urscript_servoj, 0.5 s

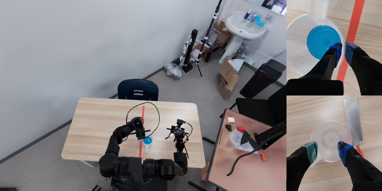R joints 11 34 3 92 30 -11 -72, 343 -285 152, 50 -9 -86, -19 -98 0, 29. L joints -61 2 86 32 78 -37 -79, 259 -10 82, -44 -22 -87, -19 97 -15, 5. Camera -118 -34 1354, 54 3 -84, 6 -100 1
servoj([0.1903, 0.5892, 0.0454, 1.6136, 0.5182, -0.1957, -1.2638]) # right
rq_move(172) # right
servoj([-1.0601, 0.0279, 1.5072, 0.5550, 1.3527, -0.6511, -1.3709]) # left
rq_move(241) # left

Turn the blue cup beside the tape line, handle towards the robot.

rq_move(170) # right
servoj([-1.0583, 0.0371, 1.5072, 0.5517, 1.3522, -0.6470, -1.3694]) # left
rq_move(255) # left
